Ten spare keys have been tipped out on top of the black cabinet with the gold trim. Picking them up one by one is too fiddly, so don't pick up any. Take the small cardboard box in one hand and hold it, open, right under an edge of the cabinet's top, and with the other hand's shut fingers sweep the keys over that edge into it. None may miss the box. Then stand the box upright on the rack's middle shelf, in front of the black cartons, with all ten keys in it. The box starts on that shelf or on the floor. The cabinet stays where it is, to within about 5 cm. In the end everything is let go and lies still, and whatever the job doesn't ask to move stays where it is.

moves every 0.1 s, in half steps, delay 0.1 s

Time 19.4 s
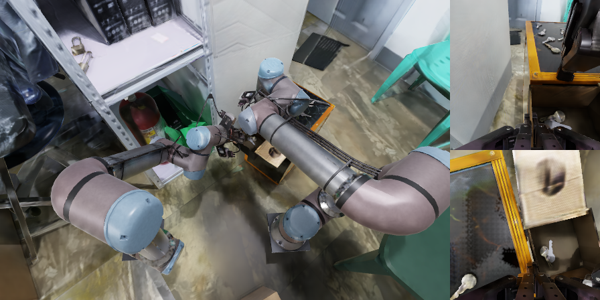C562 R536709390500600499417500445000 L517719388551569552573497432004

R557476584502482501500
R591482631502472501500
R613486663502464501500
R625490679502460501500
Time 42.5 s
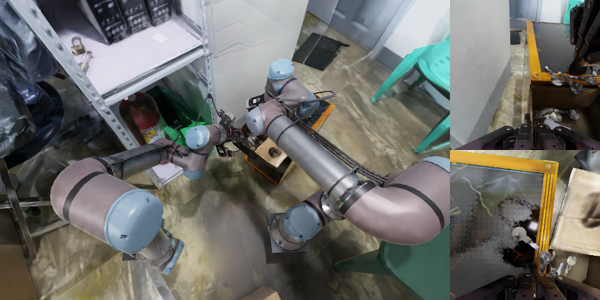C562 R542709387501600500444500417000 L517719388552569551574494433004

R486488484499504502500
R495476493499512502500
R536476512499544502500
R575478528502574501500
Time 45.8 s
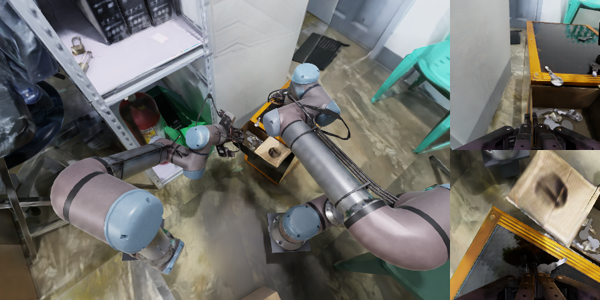C562 R560710384500600500402500520000 L517719388552569551574494433004

R413500515500482500500
R409500511500470500500
R409500506500460500500
R415500498500456500500
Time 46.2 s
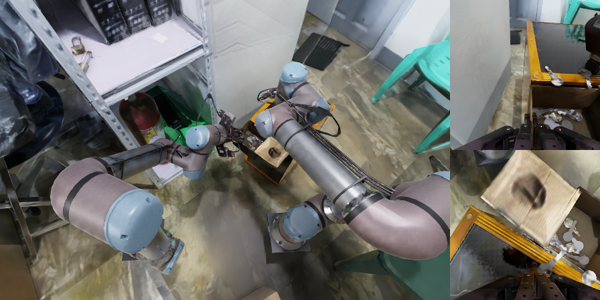C562 R550710386500600500401500513000 L517719388552569551574494433004

R424500494500454500500
R445498494500462500500
R464498495500472500500
R480486499500478500500
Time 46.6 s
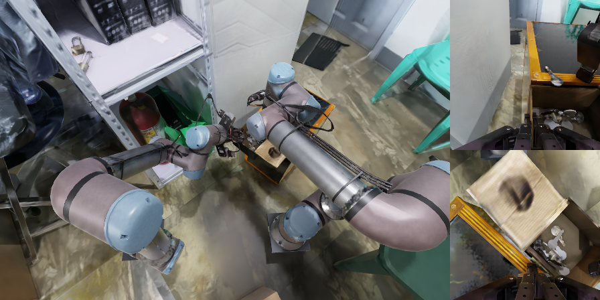C562 R542710385500600500400500496000 L517719388552569551574494433004

R492476503500482500500
R493478521500456500500
R491482543500430500500
R487488563500392500500
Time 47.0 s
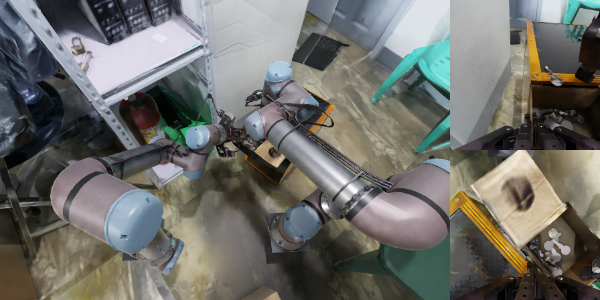C562 R541707386500600500401500483000 L517719388552569551574494433004

R486494578500364500500
R485498585500350500500
R483500588500344500500
R484502578500360500500
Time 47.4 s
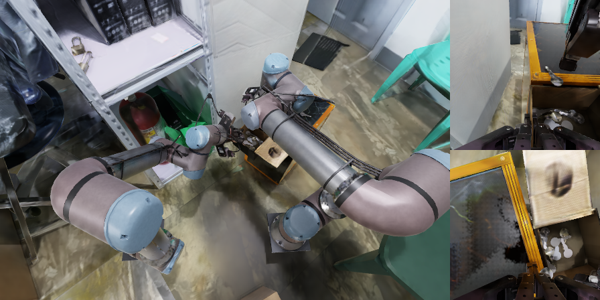C562 R539707395500600500426500433000 L517719388552569551574494433004

R486504570500376500500
R490504549500416500500
R495504531500450500500
R498502517500476500500
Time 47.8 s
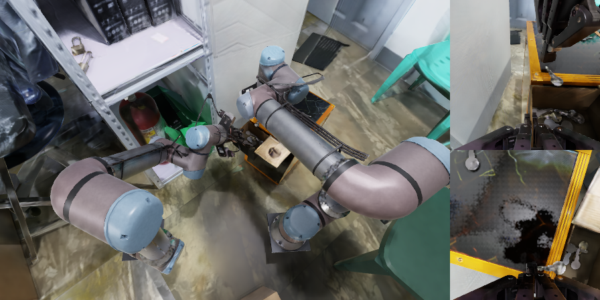C562 R537707402500600500465500406000 L517719388552569551574494433004

R500502509500490500500
R500500504
R500500504
hold
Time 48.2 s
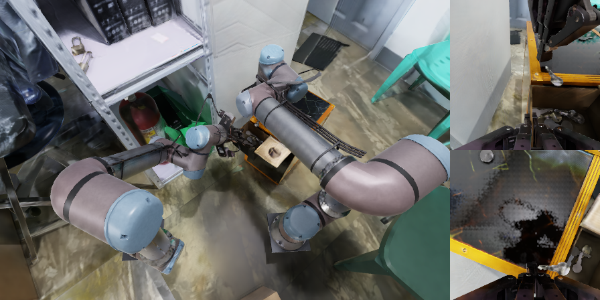C562 R537707402500600500468500405000 L517719388552569551574494433004

hold
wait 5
R500512496500496500500
R501524494500492500500
R497522485500494500500
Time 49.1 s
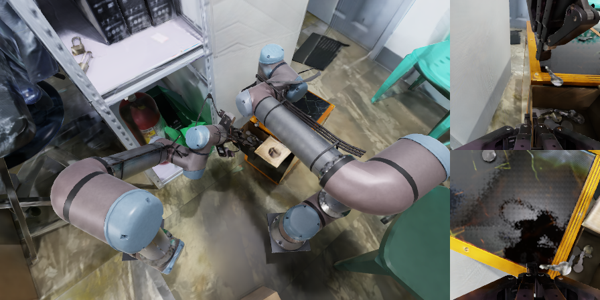C562 R537708403500600500469500405000 L517719388552569551574494433004

R492514476500498500500
R486508459
R480502444500504500500
R477500436500500500500
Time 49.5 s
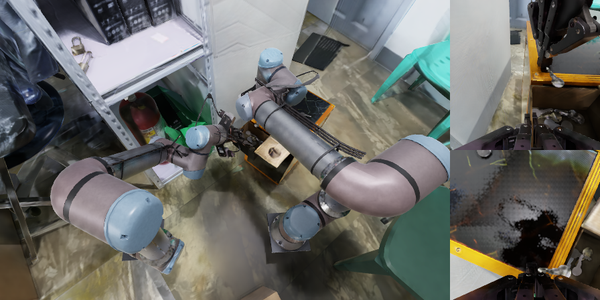C562 R536710400500600500470500405000 L517719388552569551574494433004

R477500432500496500500
R483500446500490500500
R490500463500486500500
R497488480500494500500
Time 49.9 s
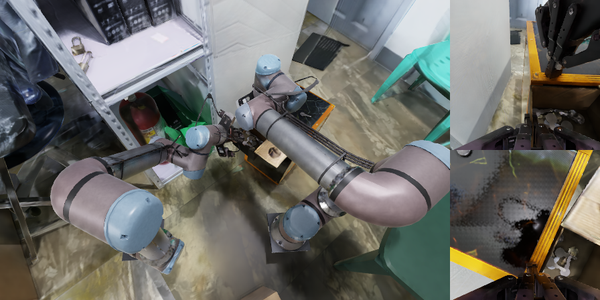C562 R534709393500600500471500404000 L517719388552569551574494433004

R500476491500502500500
R555476506500522500500
R610478519500540500500
R668482529500562500500
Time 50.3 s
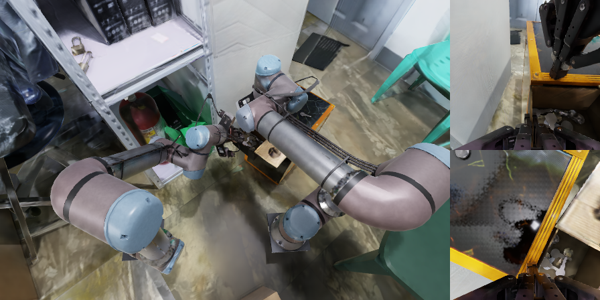C562 R536707392500600500469500405000 L517719388552569551574494433004

R709486537500578500500
R727492537500586500500
R735494539500590500500
R731502538500588500500
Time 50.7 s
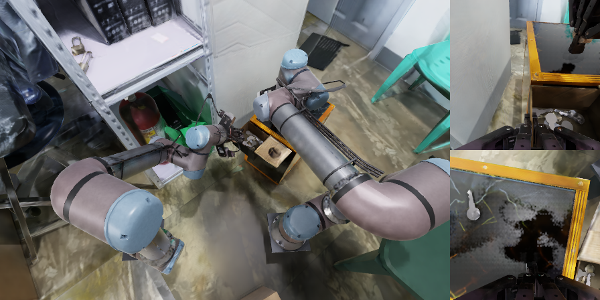C562 R561706397500600500440500420000 L517719388552569551574494433004

R727506536500588500500
R704508533500578500500
R684510529500570500500
R628510519500548500500
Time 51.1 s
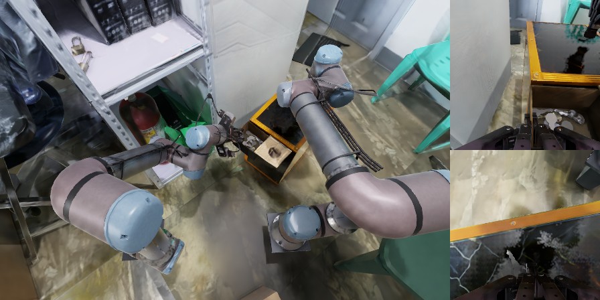C562 R587706402500600500416500445000 L517719388552569551574494433004

R576506510500530500500
R538504504500516500500
R515502501500508500500
R506502501
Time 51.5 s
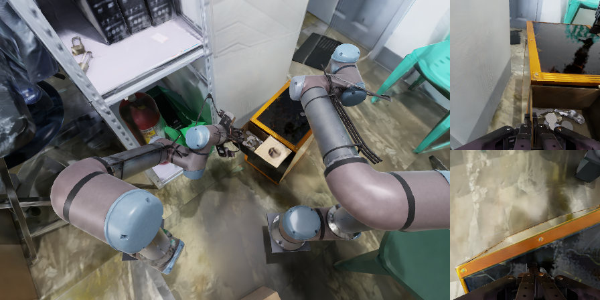C562 R596707403500600500410500456000 L517719388552569551574494433004

hold
hold
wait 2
R480500517500474500500
R462498534500450500500
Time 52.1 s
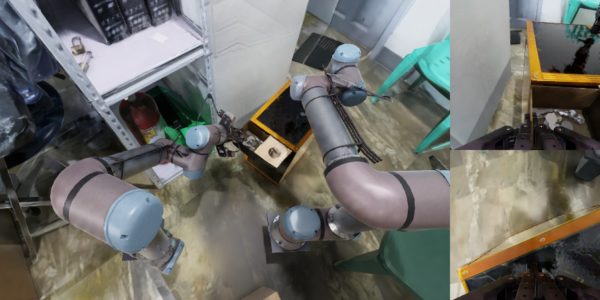C562 R597707403500600500410500457000 L517719388552569551574494433004

R462498534500450500500
R467498528500458500500
R479500518500474500500
R488500510500486500500
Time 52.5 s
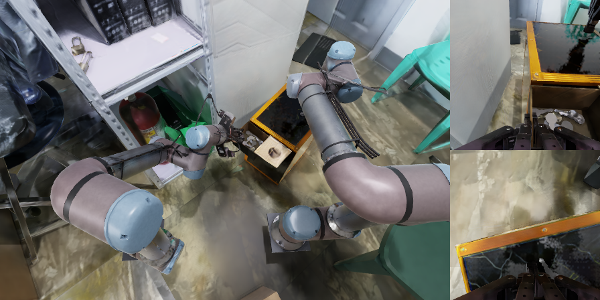C562 R593707407500600500420500440000 L517719388552569551574494433004

R493500505500492500500
R496500503
hold
hold
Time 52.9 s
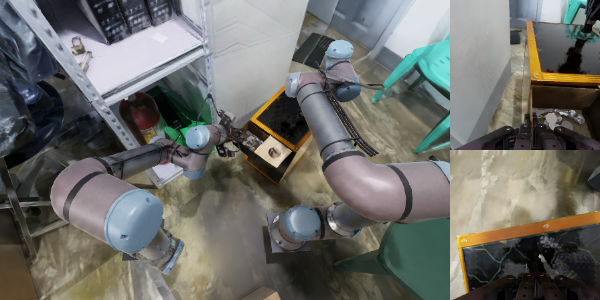C562 R592707408500600500422500437000 L517719388552569551574494433004

R499512497
R498524495
R490522485500498500500
R483516476500494500500
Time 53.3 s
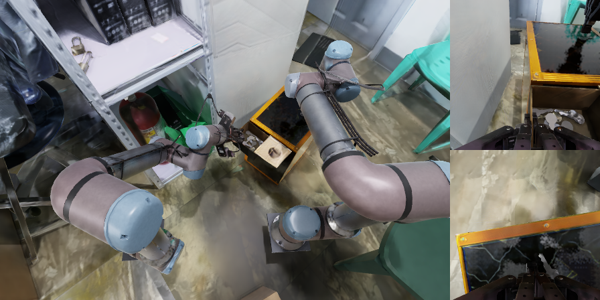C562 R592709408500600500422500437000 L517719388552569551574494433004

R469508459500494500500
R457500444500492500500
R447500434500504500500
R437500426500518500500
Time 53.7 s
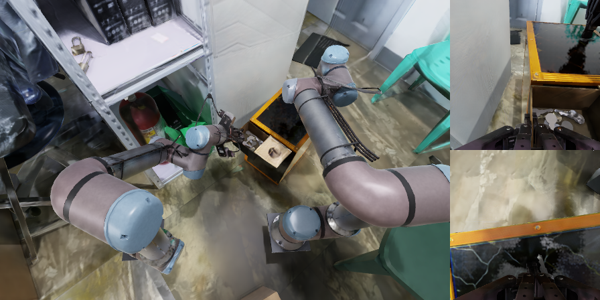C562 R587710403500600500424500435000 L517719388552569551574494433004

R432500428500530500500
R428500431500540500500
R422500437500548500500
R420500442499554502500
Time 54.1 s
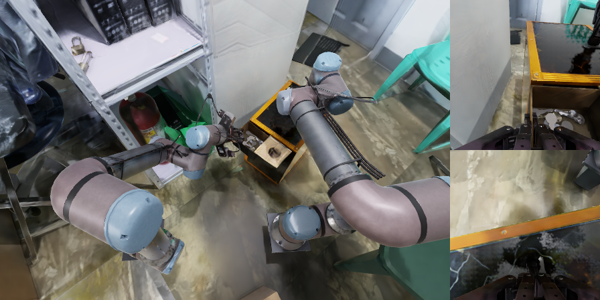C562 R579710395500600500417500444000 L517719388552569551574494433004

R415500451499558502500
R411500458499560502500
R407500467500556500500
R406500473500554500500
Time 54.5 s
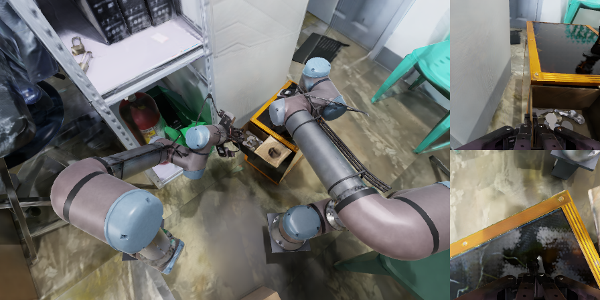C562 R569709390500600500406500465000 L517719388552569551574494433004

R404500481500546500500
R403500487500540500500
R403500495500526500500
R403500499500514500500
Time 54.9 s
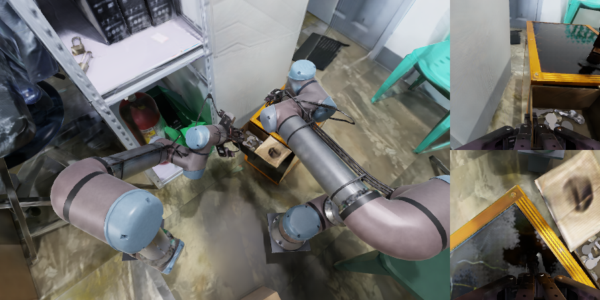C562 R557709388500600500401500483000 L517719388552569551574494433004

R403500504500492500500
R404500506500476500500
R412500504500450500500
R420500501500432500500
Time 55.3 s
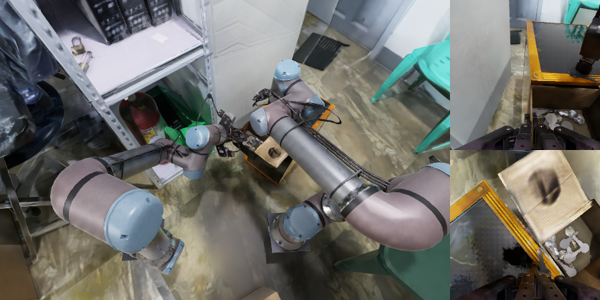C562 R544709388500600500403500475000 L517719388552569551574494433004

R438500497500424500500
R454500496500424500500
R472500497500440500500
R486500497500456500500
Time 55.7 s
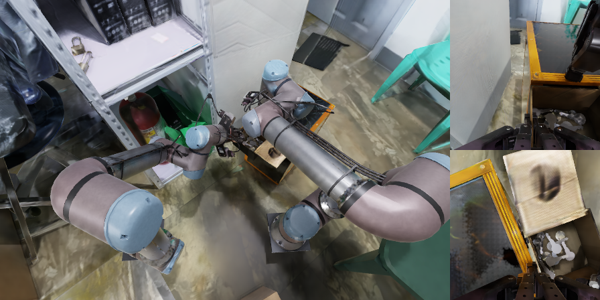C562 R538709388500600500414500449000 L517719388552569551574494433004

R494488499500476500500
R499476502500490500500
R535458523498494499500
R570444543498494499500
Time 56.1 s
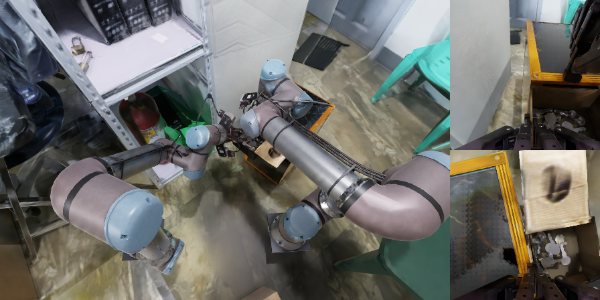C562 R537708388500600500420500441000 L517719388552569551574494433004

R606434565500488500500
R632426580500484500500
R630434579500484500500
R622444573500484500500
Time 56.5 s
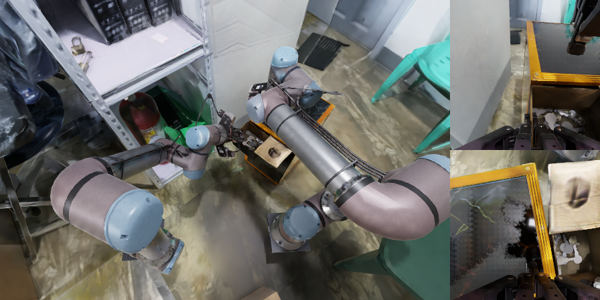C562 R549700396500600500423500436000 L517719388552569551574494433004

R587464550500490500500
R555482529
R529492513
R513498505
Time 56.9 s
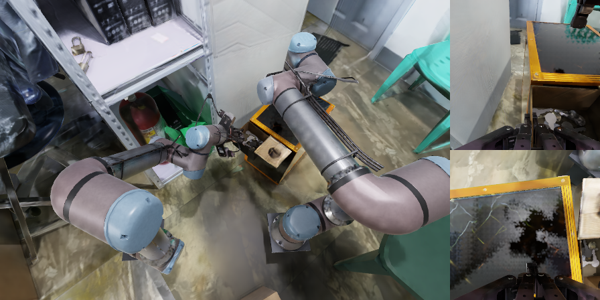C562 R559696402500600500426500433000 L517719388552569551574494433004

R506500501
R504500500
hold
hold
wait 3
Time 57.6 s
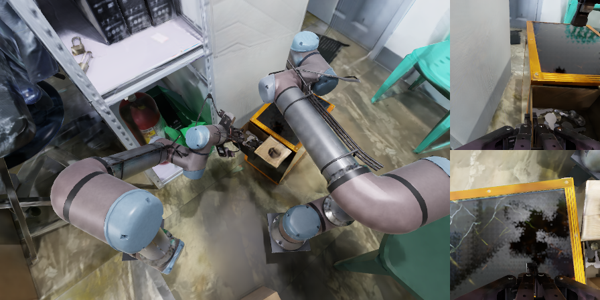C562 R560696402500600500426500433000 L517719388552569551574494433004

L492500489
L483502480
L461496459
L442488443
L416470424
L395454411
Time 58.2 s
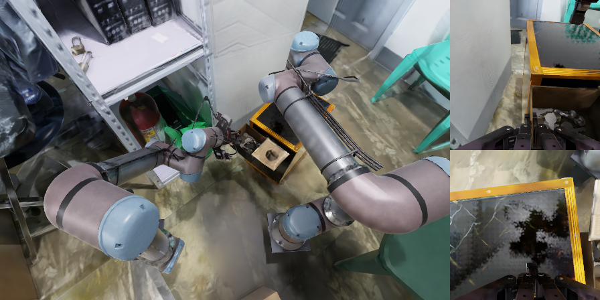C562 R560696402500600500426500433000 L510717382552569551574494433004

L380434401501494498497
L371418392501490498497
L373402388503482499497
L377390386503476499497
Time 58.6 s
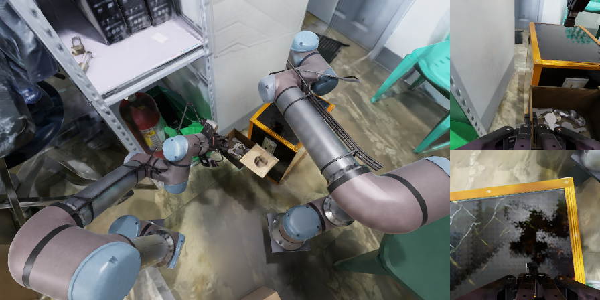C562 R560696402500600500426500433000 L495707370550568553576494436004

L389378385503470499497
L396370384502464501497
L406360387500458500497
L414350389502454501497
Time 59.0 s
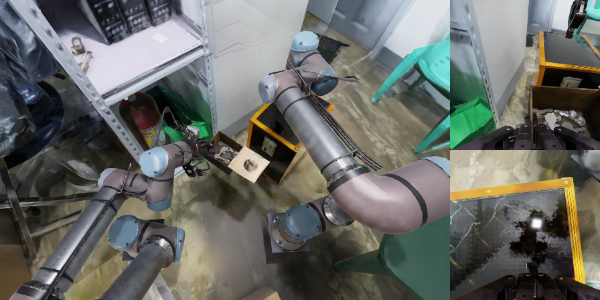C562 R560696402500600500426500433000 L484694358543568559583495445004

L423340392503448499497
L431332394503444499497
L438324400503440499497
L441318406503438499497
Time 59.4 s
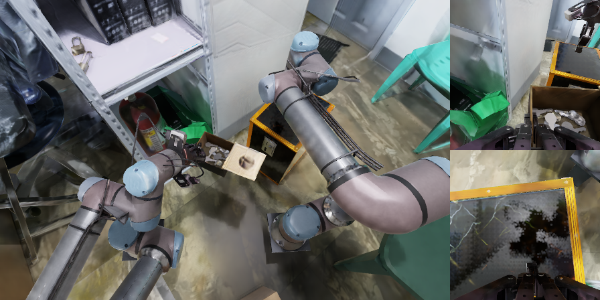C562 R560696402500600500426500433000 L475675346529568567593495465004

L445312415503434499497
L449308421503430499497
L451302434504428500497
L453298444504424500497
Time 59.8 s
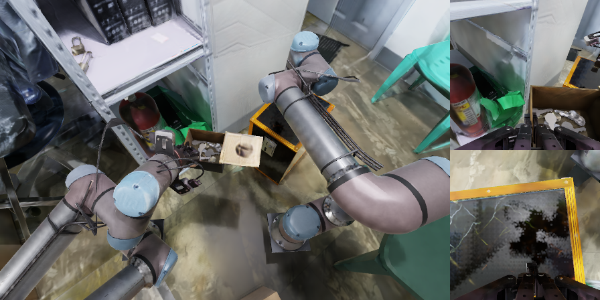C562 R560696402500600500426500433000 L468653335509569572600495493004

L450294462506422501497
L449294478506422501497
L437302508504422500497
L429310533504424502497
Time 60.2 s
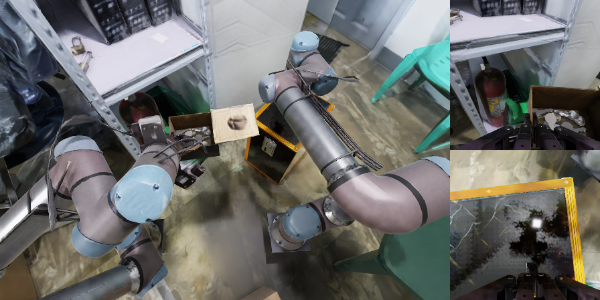C562 R560696402500600500426500433000 L462629331485568572597495525004

L415334568502432501497
L404358597500440500497
L395392623498452499497
L389420643498464499497
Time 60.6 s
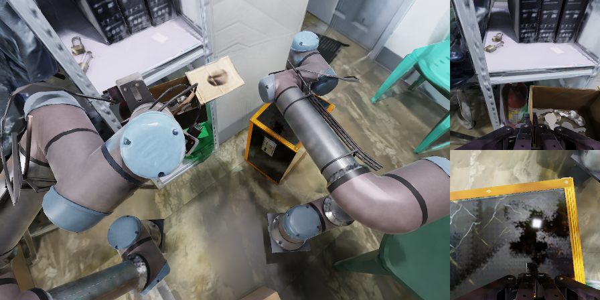C562 R560696402500600500426500433000 L451609342464568564585495553004

L387450655498476499497
L384470665498486499497
L386488670498494499497
L388502671
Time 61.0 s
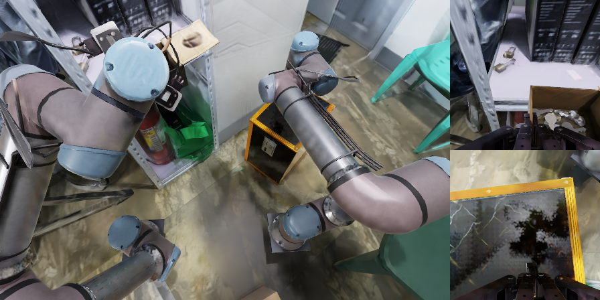C562 R560695402500600500426500433000 L438604361460569560580495559004

L397512663497504501497
L404516653
L420518632499506502497
L434518612
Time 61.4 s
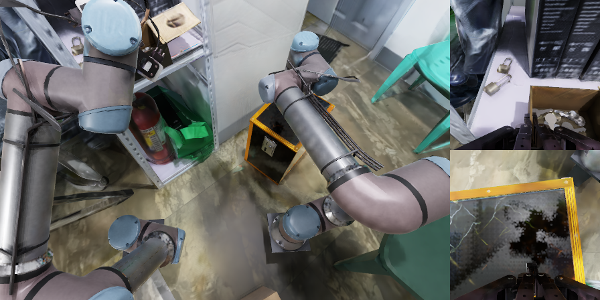C562 R560695402500600500426500433000 L427605378460569560581496558004

L450528591
L461536574
L473542551
L482544534
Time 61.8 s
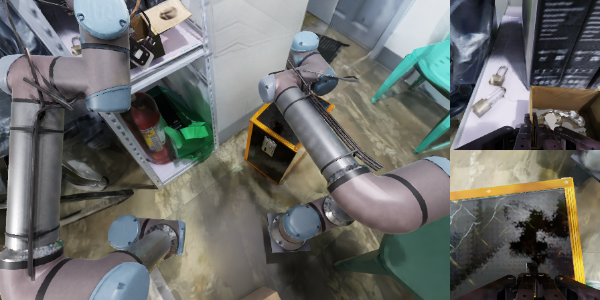C562 R560695402500600500426500433000 L421609389461569561582496557004

L490534519
L494524511
L497514505
L499506502
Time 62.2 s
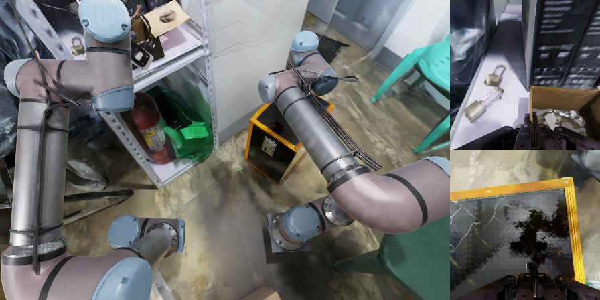C562 R560695402500600500426500433000 L420613391461569561582496557004

hold
hold
hold
hold
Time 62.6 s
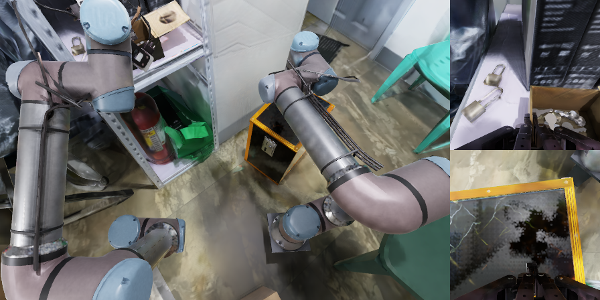C562 R560695402500600500426500433000 L420613391461569561582496557004

R500500500500500500514 L501500498498502499523
R500500500500500500513 L501498498498502499523
R500500500500500500525 L501498498498502499527
R500500500500500500525 L501498498500500500527
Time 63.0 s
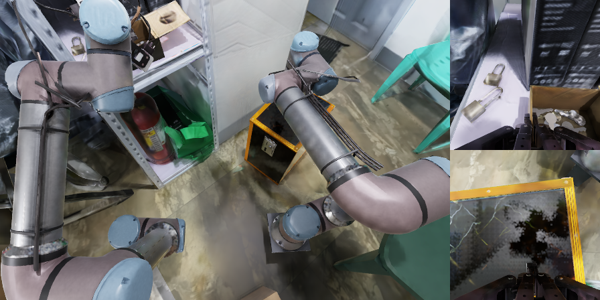C562 R560695402500600500426500433008 L420613391461570561582496557014

R500500500500500500529 L506486492500500500516
R500500500500500500524 L511478483
R500500500500500500530 L524456463
R500500500500500500525 L535438446
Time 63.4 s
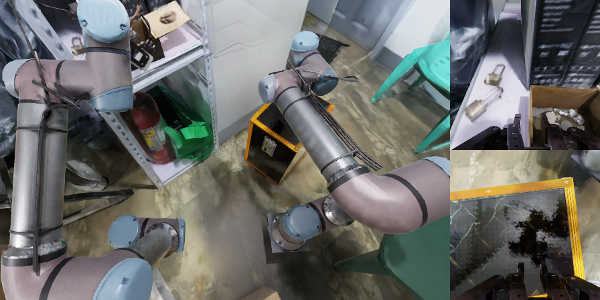C562 R560695402500600500426500433032 L421612390461570561582496557031

R500500500500500500530 L548422426502500501518
R500500500500500500525 L558412411502500501518
R500500500500500500530 L564416405503500499540
R500500500500500500525 L564422403501500498540
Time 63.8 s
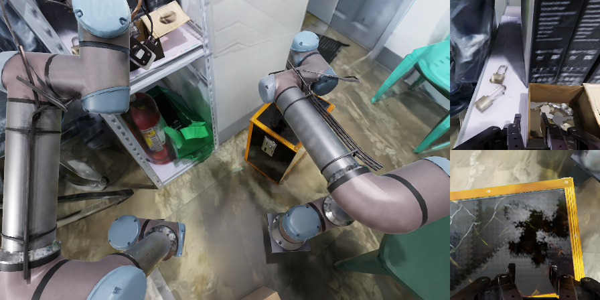C562 R560695402500600500426500433057 L427602381461569561582496556042

R500500500500500500530 L554440418500500500540
R500500500500500500525 L544456433500500500539
R500500500500500500518 L529472457500500500527
R500500500500500500512 L518484474500500500517
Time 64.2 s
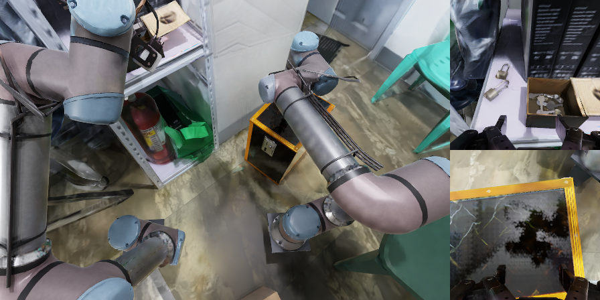C562 R560695402500600500426500433082 L433595371462570561582496556080

R500500500500500500505 L511492488500500500508
L505496494
hold
hold
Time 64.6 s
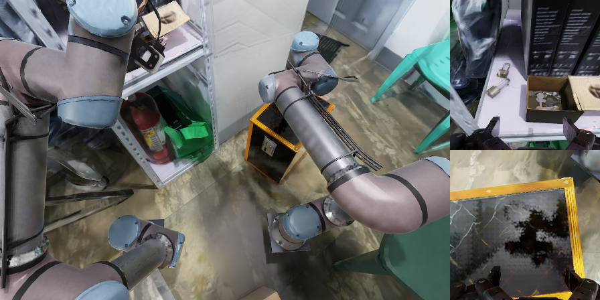C562 R560695402500600500426500433087 L435594369462570561583496556088

hold
hold
hold
hold
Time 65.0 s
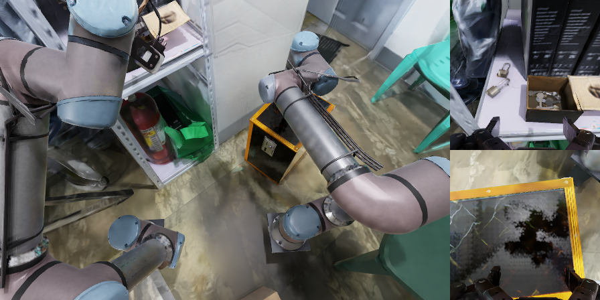C562 R560695402500600500426500433087 L435594369462570561582496556088

hold
hold
hold
hold
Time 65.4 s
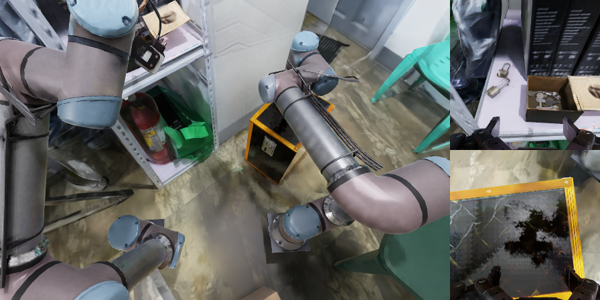C562 R560695402500600500426500433087 L435594369462569561582496556088

hold
hold
hold
hold
